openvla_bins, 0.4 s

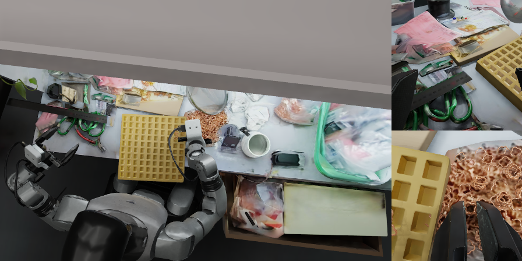R -9 -5 970, -9 -54 83, 99 -15 1, 10. L -405 23 839, 62 -72 32, 77 63 -8, 82. Camera 1011, 0 -7 -100

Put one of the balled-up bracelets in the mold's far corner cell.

123 124 110 128 129 129 6 128 128 128 128 128 128 255
